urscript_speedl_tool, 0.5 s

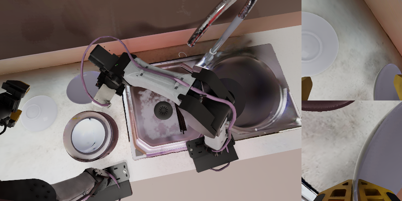R -185 606 184, -52 85 -11, -81 -45 37, 4. L -451 527 124, -3 86 52, 50 -44 75, 94. Camera 699, 0 97 23, 100 0 0

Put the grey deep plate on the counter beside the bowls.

speedl(in_tool([-0.006, -0.039, 0.059, -0.02, -0.12, -0.13]), a=5) # right
rq_move(255) # right
speedl(in_tool([0.036, -0.054, 0.041, 0.41, -0.10, 0.09]), a=5) # left
rq_move(0) # left
